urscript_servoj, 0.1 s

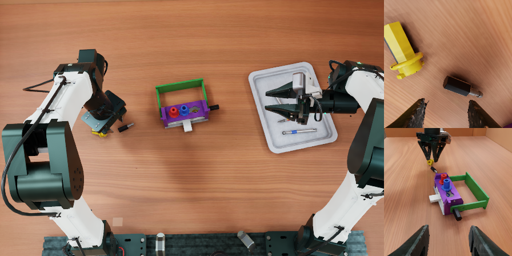R joints -13 117 75 -74 -76 -117, 340 -167 149, 13 97 -22, 99 -13 1, 32. L joints 1 110 74 -59 6 -48, 324 242 50, -8 -11 -99, 77 -63 1, 34. Camera 17 19 892, 33 1 -95, -2 -100 -2
servoj([-0.2345, 2.0483, 1.3076, -1.2905, -1.3213, -2.0447]) # right
rq_move(161) # right
servoj([0.0236, 1.9132, 1.2875, -1.0271, 0.1114, -0.8431]) # left
rq_move(156) # left

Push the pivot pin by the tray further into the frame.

servoj([0.0721, 1.8975, 1.3366, -1.0500, 0.1859, -0.3220]) # left
rq_move(154) # left
